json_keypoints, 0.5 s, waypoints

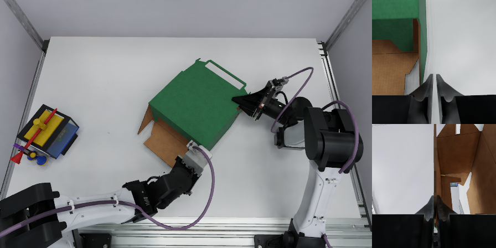R 429 -170 118, 53 85 2, -11 9 -99, 3. L 210 -34 66, 64 -57 -52, -67 -74 0, 0. Camera 1 -7 860, 42 0 -91, 1 -100 0
{"right": {"points": [365.8, -271.6, 115.5, 430.7, -171.0, 128.9, 428.1, -168.9, 106.3]}, "left": {"points": [133.8, 34.1, 128.8, 203.6, -41.6, 66.4, 217.0, -26.7, 66.5]}}

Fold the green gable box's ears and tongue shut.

{"right": {"points": [365.0, -271.3, 114.1, 430.0, -170.7, 126.1, 427.8, -168.9, 106.4]}, "left": {"points": [178.1, 56.5, 111.6, 252.3, -16.9, 51.6, 264.9, -1.5, 51.7]}}
